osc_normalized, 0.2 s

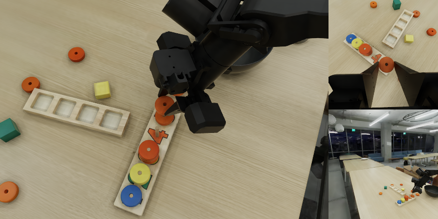R 475 -119 78, 51 20 -83, 38 -93 0, 33. Camera 456 129 549, 4 -44 -89, -100 -9 -1

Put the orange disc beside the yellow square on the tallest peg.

[-0.001, 0.000, -0.019, 0.000, 0.000, 0.000, 0.38]
